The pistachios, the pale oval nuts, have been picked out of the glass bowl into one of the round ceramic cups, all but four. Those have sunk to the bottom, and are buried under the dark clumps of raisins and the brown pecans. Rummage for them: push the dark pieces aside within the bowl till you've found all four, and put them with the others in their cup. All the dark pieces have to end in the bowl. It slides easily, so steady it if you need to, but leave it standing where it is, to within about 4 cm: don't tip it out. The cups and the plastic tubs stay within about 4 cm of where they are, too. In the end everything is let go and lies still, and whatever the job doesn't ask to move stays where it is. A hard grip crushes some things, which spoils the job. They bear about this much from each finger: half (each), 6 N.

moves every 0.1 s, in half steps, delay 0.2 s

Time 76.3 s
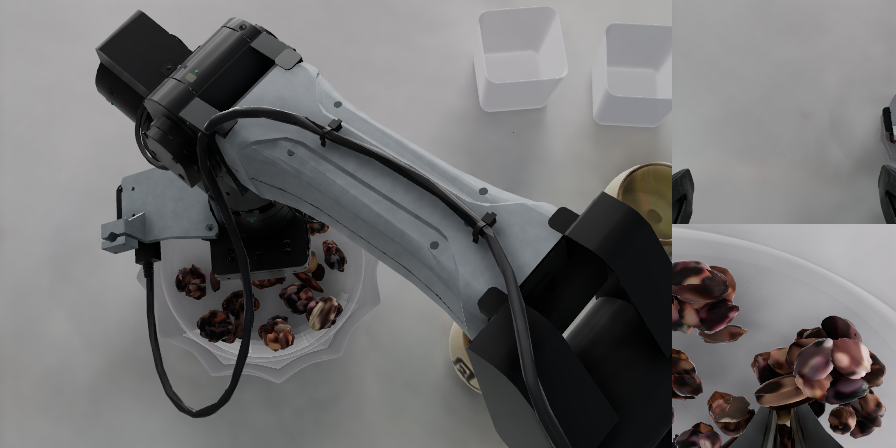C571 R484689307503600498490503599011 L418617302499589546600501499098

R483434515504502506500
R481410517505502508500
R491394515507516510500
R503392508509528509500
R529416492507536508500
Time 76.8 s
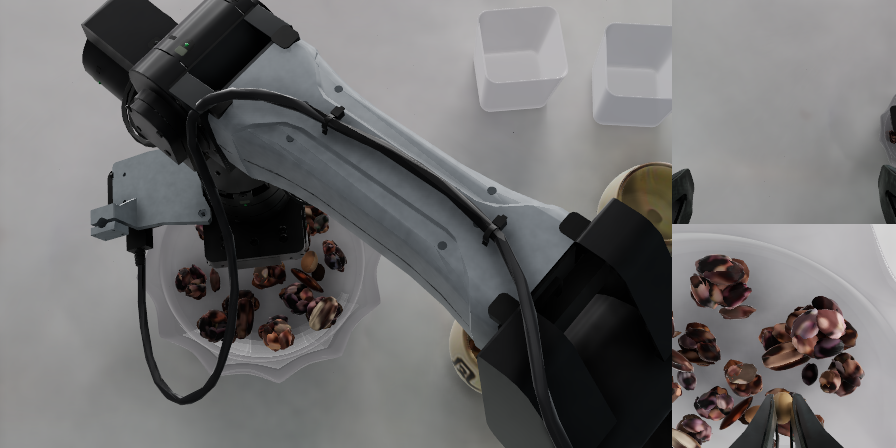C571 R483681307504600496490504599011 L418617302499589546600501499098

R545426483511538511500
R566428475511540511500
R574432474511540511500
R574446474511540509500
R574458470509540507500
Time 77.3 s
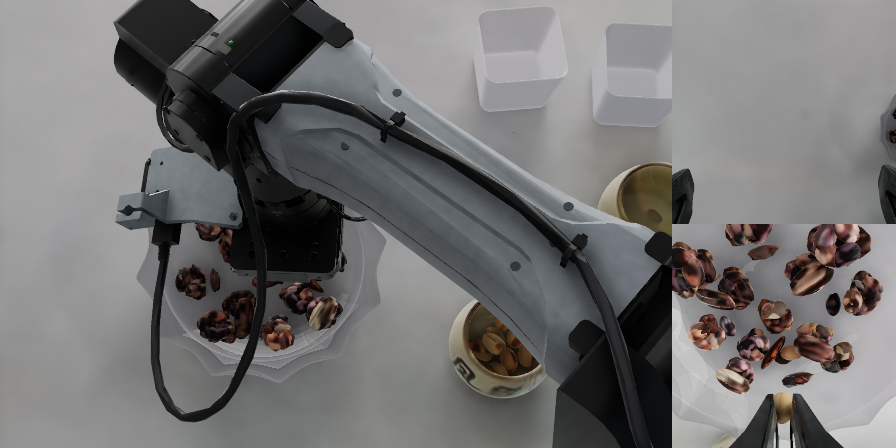C571 R492673301505600495509504599011 L418617302499589546600501499098

R551464482507530508500
R553464486509532507500
R559468484509536507500
R568466477508538505500
R565466481511538507500
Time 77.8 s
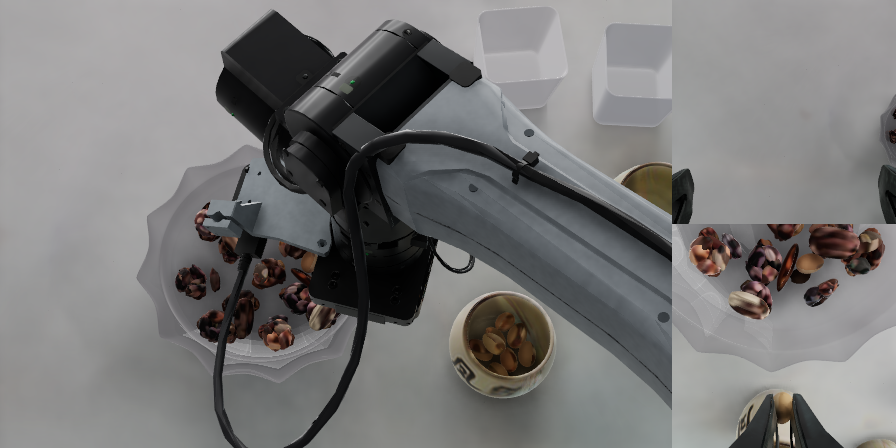C571 R505671295505600495527503596011 L418617302499589546600501499098

R557468484511534507500
R551472488511530507500
R540474493511526507500
R528474500511520507500
R518482503511516507500
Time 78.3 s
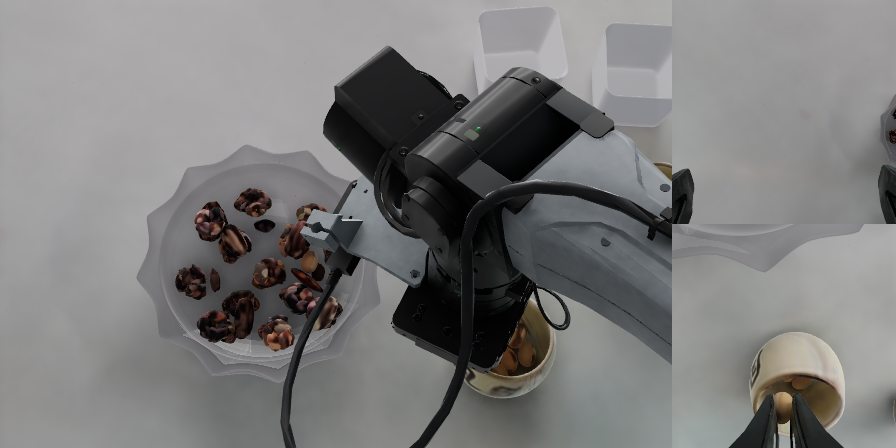C571 R519670287506600494547503588011 L418617302499589546600501499098

R514488505508514505500
R512490505508512505500
R511490507508512505500
R511488507511510507500
R511486507511510507500
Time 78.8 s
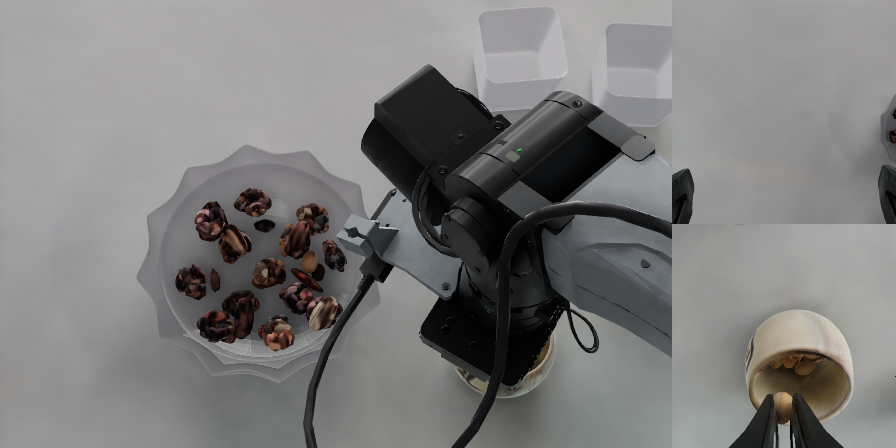C571 R524672285506600493554502584011 L418617302499589546600501499098

R509486507511510507500
R505482512510508505500
R503480512508506505500
R501478514508506505500
R499476514508504505500
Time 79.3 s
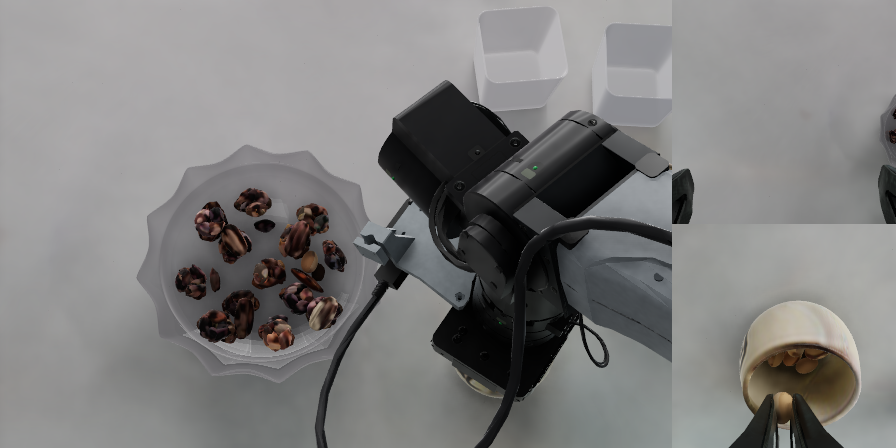C571 R526675284505600494558502582011 L418617302499589546600501499098

R499476514510504505500
R499476514510504505500
R499478512508504505500
R499484510506502504500
R497490508
R496494506
R496494506
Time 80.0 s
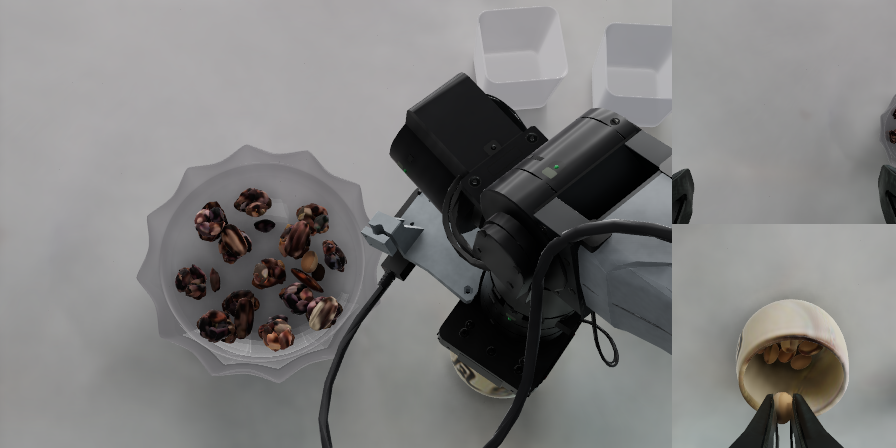C571 R526673285503600496559501581011 L418617302499589546600501499098

R496494506
R496494506
R496496504
hold
hold
hold
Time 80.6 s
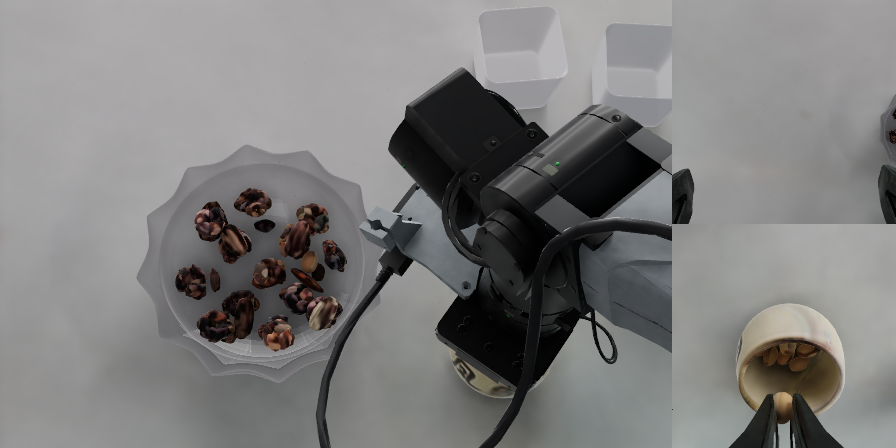C571 R526672285503600497559501580011 L418617302499589546600501499098

R502510504
R505520508
R506520506
R508528497
R509534491494498496500
R509540489494498494500
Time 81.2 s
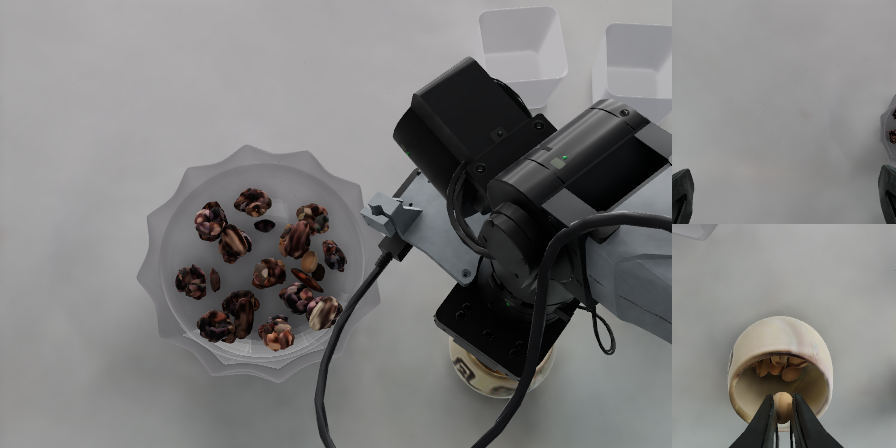C571 R525672288500600500561500580011 L418617302499589546600501499098

R513544483489496493500
R513540483489496493500
R513542485489496493500
R511546485489496491500
R513544483487496491514
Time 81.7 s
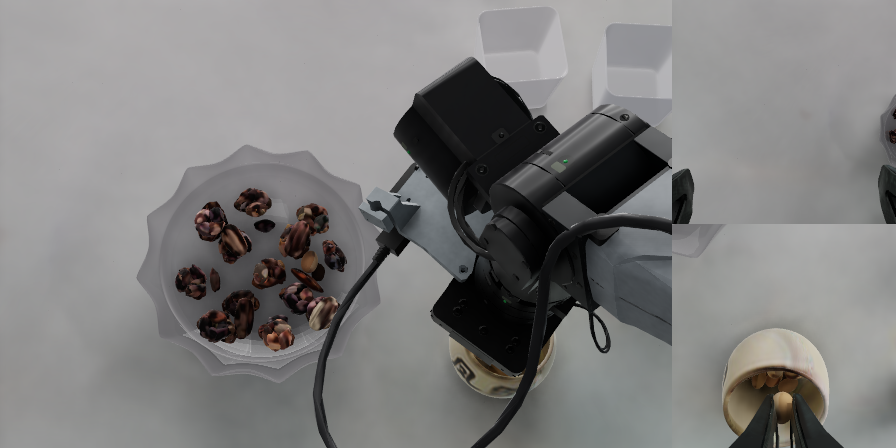C571 R524673290498600502561499579011 L418617302499589546600501499098

R515542481487496491506
R515536481487496491500
R515534481489496491500
R513534481489496491500
R513534481489496491500
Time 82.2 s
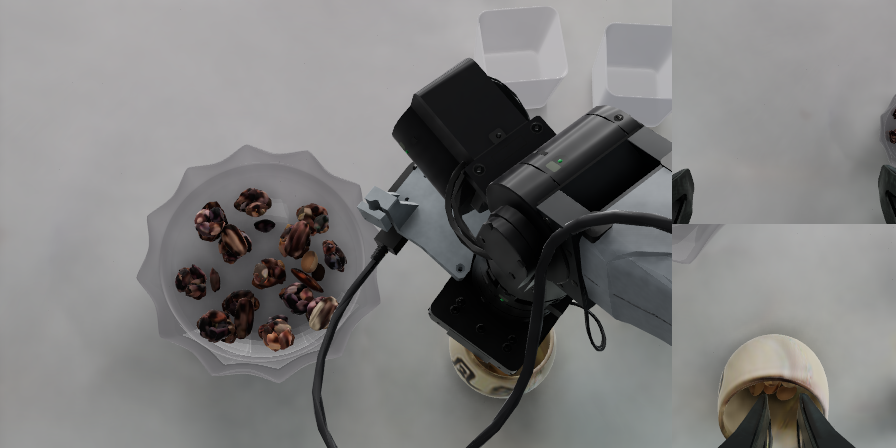C571 R524675290498600502561499579017 L418617302499589546600501499098

R511528483489496493500
R505516490494498496500
R502506496
hold
hold
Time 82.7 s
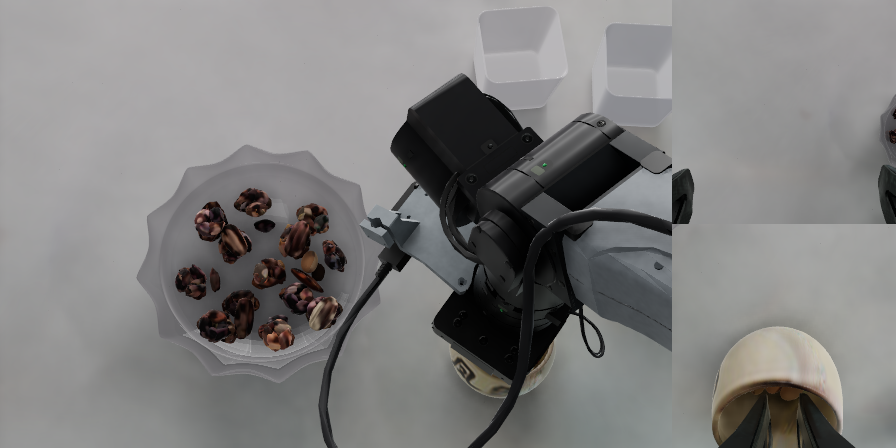C571 R526679288502600498560501580017 L418617302499589546600501499098

R496490504
R493478511
R487454517502512500500
R478432526506524504500
R462430533508540505500
R450442534506550504500
R444462530504558504495
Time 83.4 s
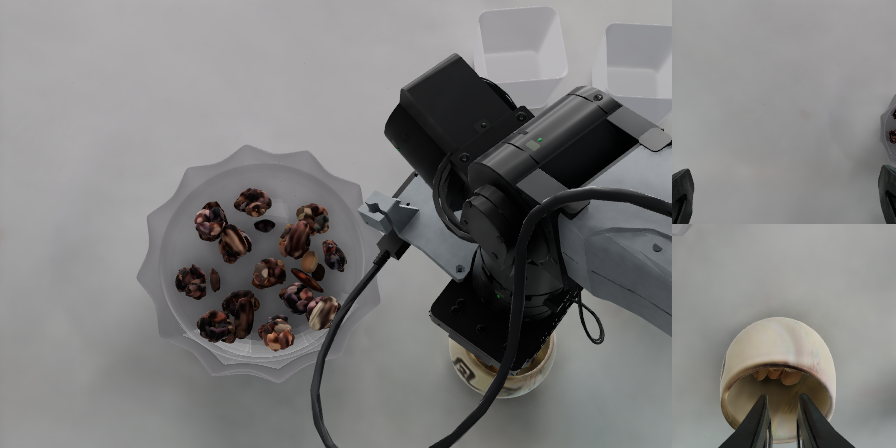C571 R525673289504600495563501577017 L418617302499589546600501499098

R438476525504560502495
R434482527504562502495
R430484531506562504495
R428484535506564504495
R428482533504564504495
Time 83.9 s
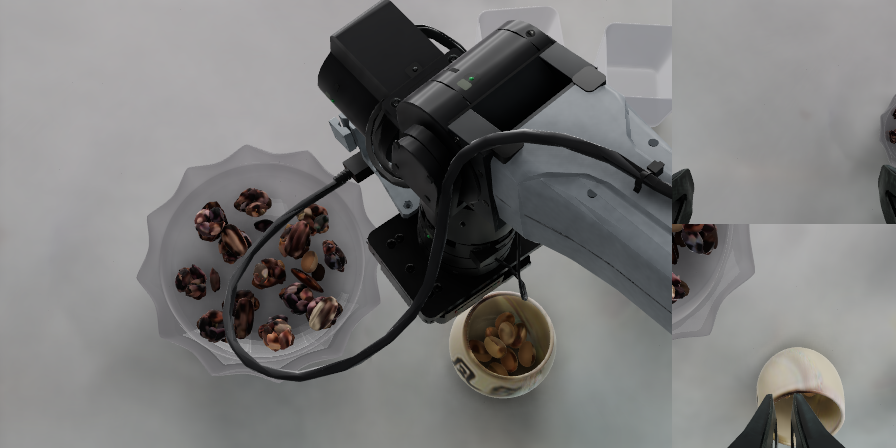C571 R517669294504600496583499556011 L418617302499589546600501499098

R426484536504564504495
R426484534504564504500
R428492531504562504500
R428498529502562504500
R449496518502546504509
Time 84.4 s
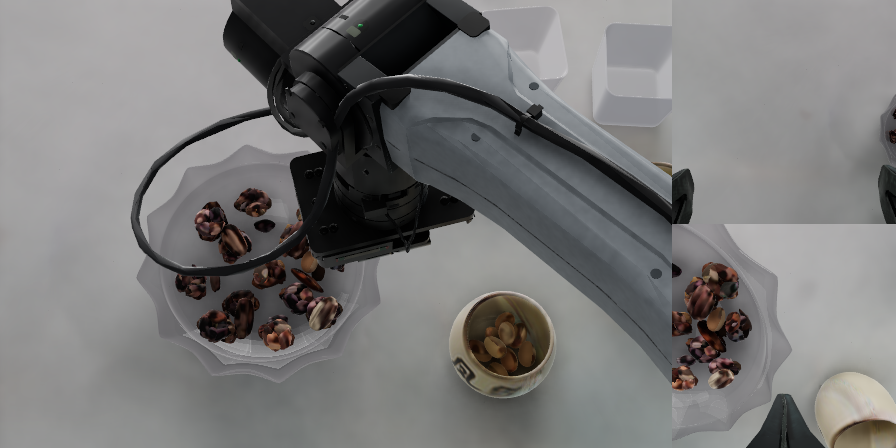C571 R503670302503600496598497520000 L418617302499589546600501499098

R463508509502544504500
R472514504502542504500
R472520504502540504500
R476524502502532504500
R482522497500524502500
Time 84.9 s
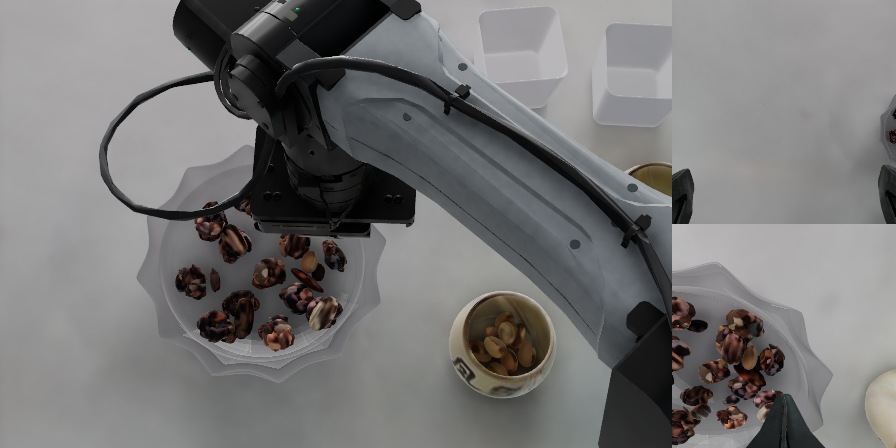C571 R497673306504600496600496493000 L418617302499589546600501499098

R487522493498518500500
R487522493498514500500
R489522491498512500500
R489522491498512500500
R489522491498510500500
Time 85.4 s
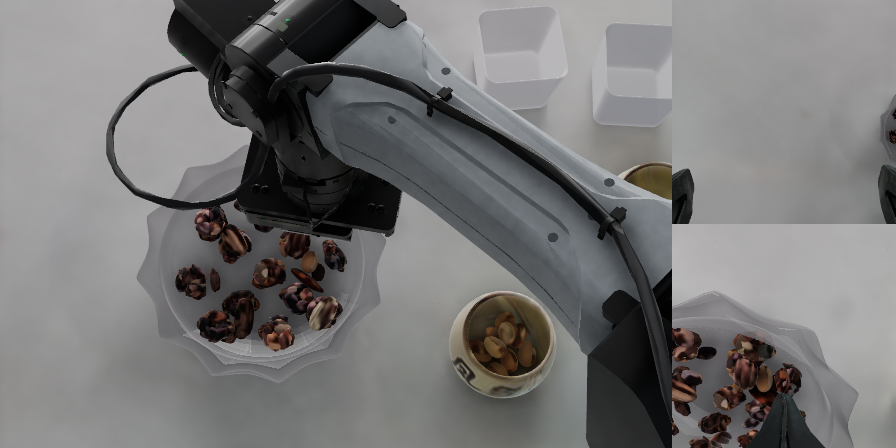C571 R495677307502600498598497481000 L418617302499589546600501499098

R489516491498508500500
R489510491498506500500
R489504491
R489504493
R489504493
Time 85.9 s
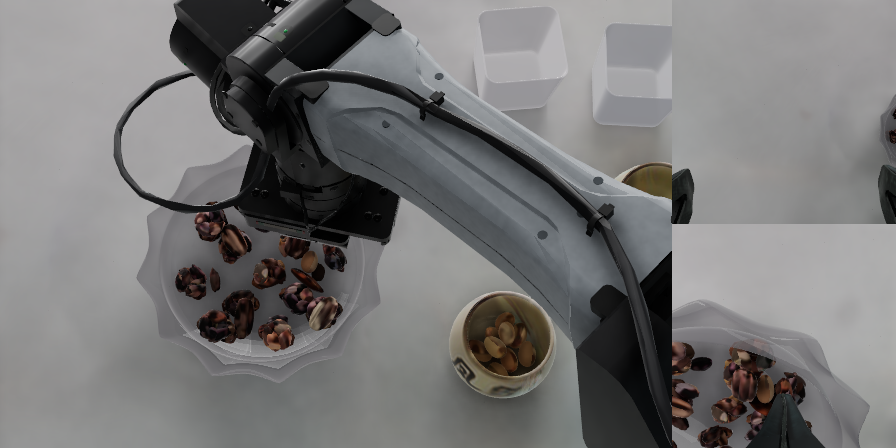C571 R495680307502600497597497477000 L418617302499589546600501499098

R489504491
R491504493
R494502496
hold
hold
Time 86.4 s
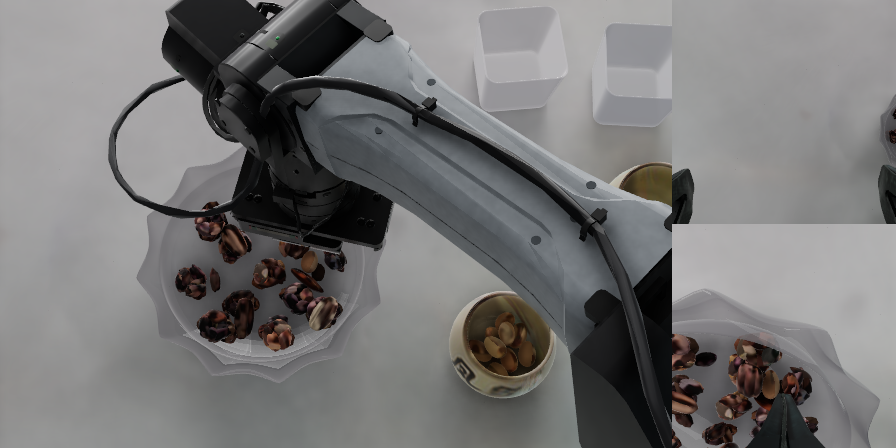C571 R494680306502600497597497476000 L418617302499589546600501499098

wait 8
R496502500
R494508500
R492510501
R492516501
R494520502
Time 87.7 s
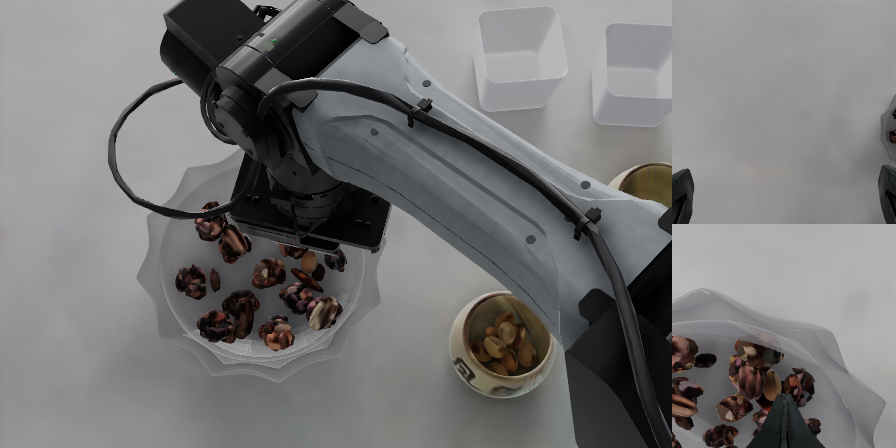C571 R493681306502600497597497475000 L418617302499589546600501499098

R496514502
R498510500
R500506500
R500504500
R500504500
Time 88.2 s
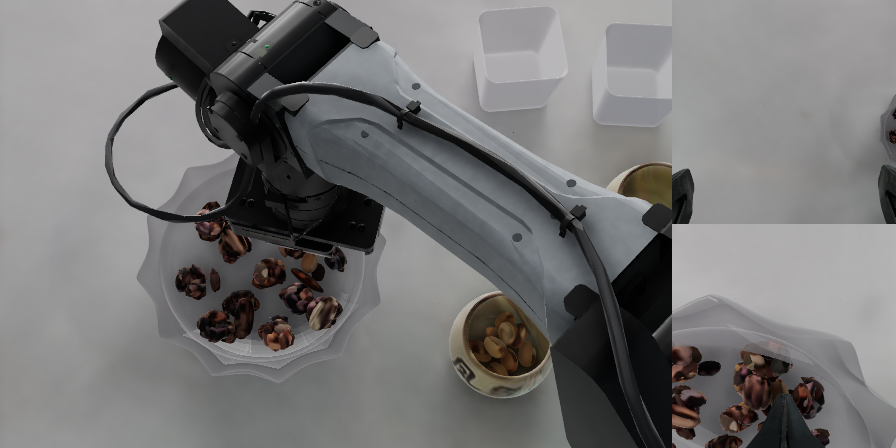C571 R492683306502600497597498475000 L418617302499589546600501499098

R500504500
R500504500
R500504498
R500504498
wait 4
R502508498500500500490
R504512496
R506516494
R506514496
R504512498
